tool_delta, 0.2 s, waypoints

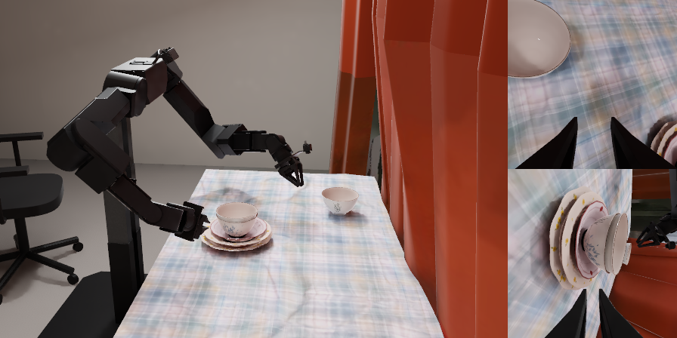R -142 695 1429, 48 48 74, 28 -88 39, 12. L 157 687 1740, 48 73 -48, -39 -31 -87, 34. Camera 813, 0 34 94, 100 0 0

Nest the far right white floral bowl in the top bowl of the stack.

R500500500500500499501 L560396515517509480500
